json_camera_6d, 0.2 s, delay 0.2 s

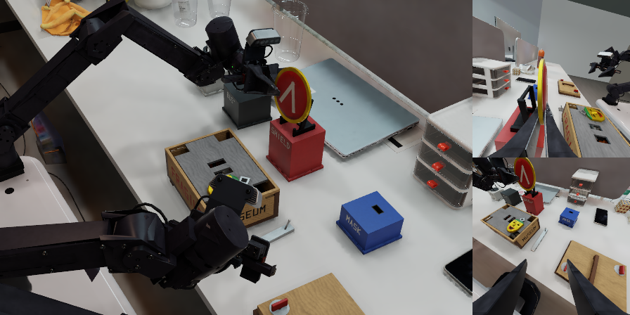R 9 119 911, 45 -8 89, 85 34 -39, 60. L 84 -135 1231, 55 51 -67, -83 19 -53, 8. Camera 890, 0 -75 -66
{"right": {"position": [0.009, 0.119, 0.911], "rotation": [0.275, -0.935, -0.222, 0.852, 0.344, -0.395], "gripper": 0.060}, "left": {"position": [0.084, -0.135, 1.231], "rotation": [0.141, -0.840, -0.524, -0.826, 0.192, -0.530], "gripper": 0.008}}

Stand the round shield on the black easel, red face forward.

{"right": {"position": [0.009, 0.119, 0.911], "rotation": [0.274, -0.935, -0.223, 0.853, 0.344, -0.393], "gripper": 0.060}, "left": {"position": [0.090, -0.140, 1.232], "rotation": [0.123, -0.853, -0.507, -0.805, 0.213, -0.554], "gripper": 0.000}}
